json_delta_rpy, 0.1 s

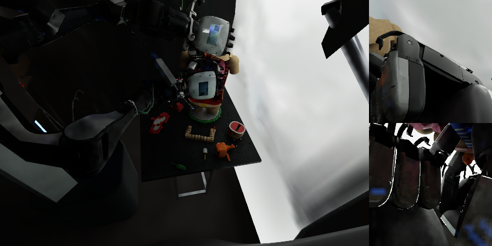R 558 -10 270, 43 66 61, -85 52 4, 13, tips 52 97 72, 53 59 76, 28 80 14, 41 79 -2, 54 79 -14. L 557 -17 311, 14 23 -96, 92 -40 3, 31, tips 39 -102 74, 39 -44 76, 23 -73 15, 37 -72 0, 52 -72 -12. Camera 352 -564 630, 14 64 -76, 97 -23 -2

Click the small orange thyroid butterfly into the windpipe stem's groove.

{"right": {"grip": 0.00}, "left": {"position": {"x": 0.8, "y": 2.4, "z": -1.0}, "rotation": {"roll": 0.4, "pitch": -0.2, "yaw": 0.5}, "grip": 0.18}}
